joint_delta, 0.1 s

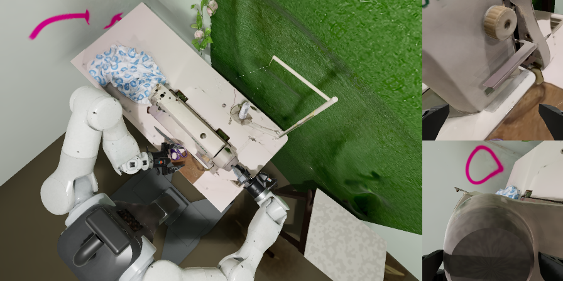R joints -47 -44 34 -56 77 48 75, 450 -136 161, 6 100 -4, 33 -5 -94, 79. L joints 151 73 -95 -142 -81 -37 59, 316 82 117, 66 -46 -59, -70 -67 -26, 78. Camera 326 -98 1133, 14 13 -98, 69 -72 1

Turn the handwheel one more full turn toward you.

R498498503494505504490489 L500500500500500500500501
